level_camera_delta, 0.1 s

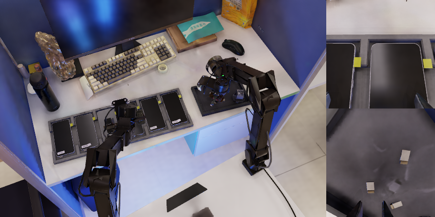R 236 1172 752, 0 100 2, 50 -2 86, 21. L -177 1154 649, -22 68 70, 96 1 29, 86. Camera 1209, -1 86 52, 100 1 0

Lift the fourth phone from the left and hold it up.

R499509499500497500501 L513501504500499499501
